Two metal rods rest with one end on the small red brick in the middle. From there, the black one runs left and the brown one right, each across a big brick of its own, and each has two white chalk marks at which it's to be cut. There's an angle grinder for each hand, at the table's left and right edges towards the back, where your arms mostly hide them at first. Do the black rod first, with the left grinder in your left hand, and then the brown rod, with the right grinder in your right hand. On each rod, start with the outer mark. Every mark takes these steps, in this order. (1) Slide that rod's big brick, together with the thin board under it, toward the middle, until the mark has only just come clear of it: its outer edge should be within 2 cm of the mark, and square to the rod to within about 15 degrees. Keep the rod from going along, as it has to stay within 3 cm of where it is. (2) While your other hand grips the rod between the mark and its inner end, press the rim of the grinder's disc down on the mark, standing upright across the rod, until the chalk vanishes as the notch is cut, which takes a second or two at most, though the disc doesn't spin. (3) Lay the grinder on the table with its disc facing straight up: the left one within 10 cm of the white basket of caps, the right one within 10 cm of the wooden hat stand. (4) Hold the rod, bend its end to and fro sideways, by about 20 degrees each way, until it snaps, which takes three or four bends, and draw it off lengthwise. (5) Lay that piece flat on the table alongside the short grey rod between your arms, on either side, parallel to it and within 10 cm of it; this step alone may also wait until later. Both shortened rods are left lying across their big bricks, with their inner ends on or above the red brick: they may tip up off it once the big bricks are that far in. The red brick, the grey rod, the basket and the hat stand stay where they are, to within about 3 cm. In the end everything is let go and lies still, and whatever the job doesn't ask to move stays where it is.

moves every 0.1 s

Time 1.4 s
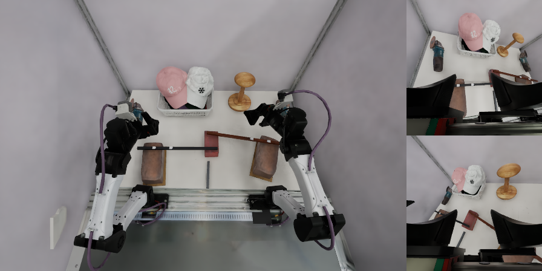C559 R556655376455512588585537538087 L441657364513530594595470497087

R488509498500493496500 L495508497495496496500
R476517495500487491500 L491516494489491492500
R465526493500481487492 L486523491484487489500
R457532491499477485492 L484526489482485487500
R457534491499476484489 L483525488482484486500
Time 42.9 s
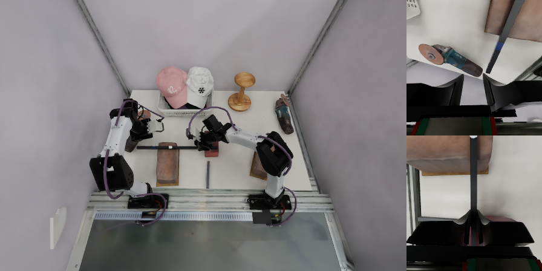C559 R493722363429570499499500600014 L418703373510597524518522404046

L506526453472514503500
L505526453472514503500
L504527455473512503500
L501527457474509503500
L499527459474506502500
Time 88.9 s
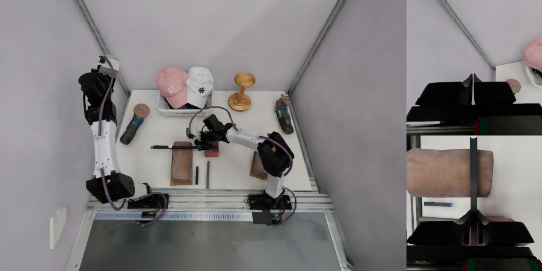C559 R493721363428569499499500600014 L395627406475499597580557521000

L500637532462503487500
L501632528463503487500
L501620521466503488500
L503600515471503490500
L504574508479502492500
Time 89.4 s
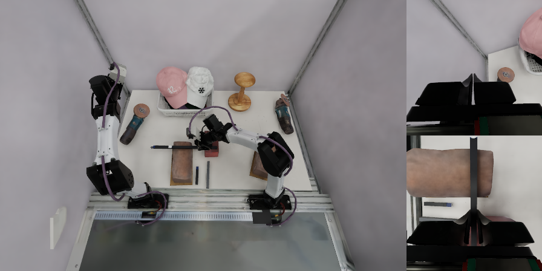C559 R493721363428569499499500600014 L394652412477523595584554507000

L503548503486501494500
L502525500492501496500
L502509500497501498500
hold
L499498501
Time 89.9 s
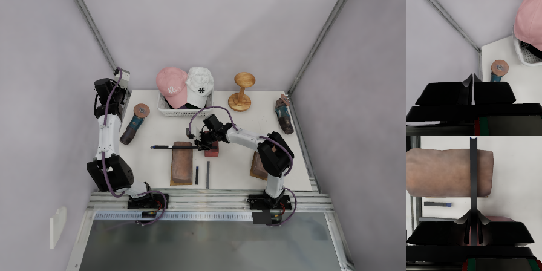C559 R493721363428569499499500600014 L395661412480534592586550500000

L499497501
L499497501
L500513497496500501514
L502527494492500501514
L503542491487500501514
L503538492488500501500
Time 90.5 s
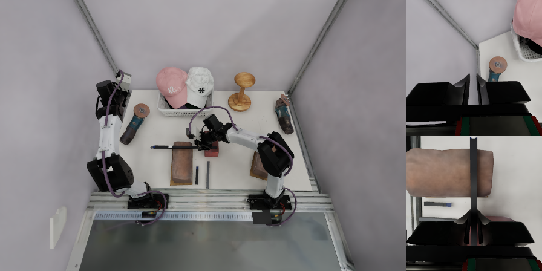C559 R493721363428569499499500600014 L396668411481540590587549497014

L502538490488500502515
L502540490487500503515
L503547488485500503511
L502537490487500503500
L503538490487501504515
